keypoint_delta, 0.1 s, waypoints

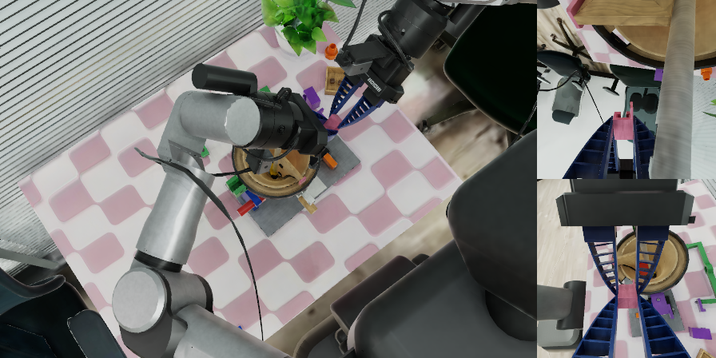R 129 859 334, -53 66 -53, -52 24 82, 23. L 109 863 321, 67 71 21, -52 24 82, 23. Camera 1120, 0 97 25, 100 0 0

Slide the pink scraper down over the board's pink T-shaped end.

R500500500488505519512494482 L502499500491503510505497490
